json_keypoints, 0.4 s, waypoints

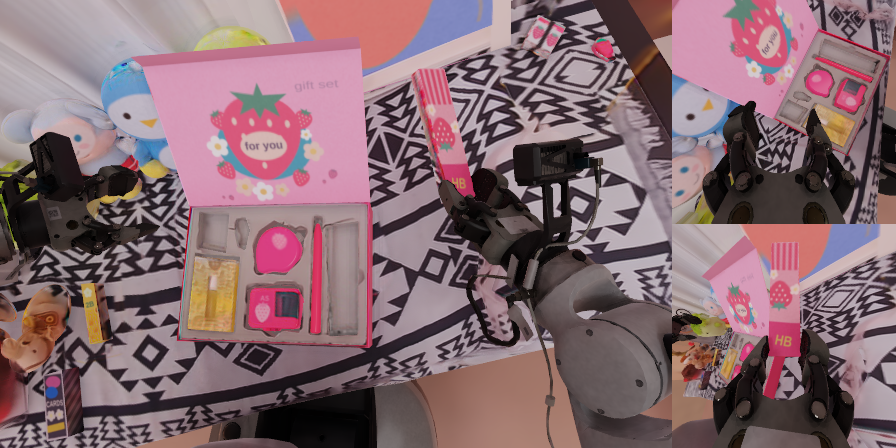R 403 -264 201, 75 53 -39, 29 -80 -52, 41. L 371 160 209, 39 -65 -65, -87 -48 -3, 65. Camera 246 -201 705, 20 17 -96, 5 -99 -16
{"right": {"points": [312.6, -328.1, 248.0, 393.6, -239.9, 216.6, 411.5, -288.8, 184.7]}, "left": {"points": [324.6, 238.7, 287.3, 334.0, 139.7, 207.9, 408.1, 180.7, 210.8]}}

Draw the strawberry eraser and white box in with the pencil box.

{"right": {"points": [346.4, -349.8, 245.9, 457.3, -311.3, 219.0, 454.9, -321.5, 201.9]}, "left": {"points": [295.9, 287.8, 270.8, 348.3, 199.4, 195.4, 398.8, 269.1, 197.9]}}
